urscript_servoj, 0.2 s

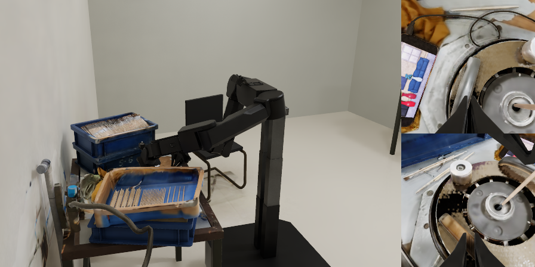R joints -15 1 27 -99 -13 11 59, 558 41 90, 60 54 -59, 66 -75 -2, 8. L joints 78 -19 -100 48 73 -41 -31, 701 55 99, 15 -53 -84, -96 -27 -1, 4. Torso joints 60. Base. Camera 934 1835 942, -26 -90 -34, -96 28 0
servoj([-0.2616, 0.0091, 0.4755, -1.7264, -0.2294, 0.1877, 1.0250]) # right
rq_move(234) # right
servoj([1.3529, -0.3302, -1.7496, 0.8367, 1.2680, -0.7237, -0.5426]) # left
rq_move(246) # left
set_torso([0.060])
set_base([0.000, 0.000, 0.0000])

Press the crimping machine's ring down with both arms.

servoj([-0.2642, 0.0111, 0.4589, -1.7375, -0.2461, 0.1875, 0.9997]) # right
rq_move(158) # right
servoj([1.4184, -0.3783, -1.7498, 0.9149, 1.2676, -0.7257, -0.5777]) # left
rq_move(204) # left
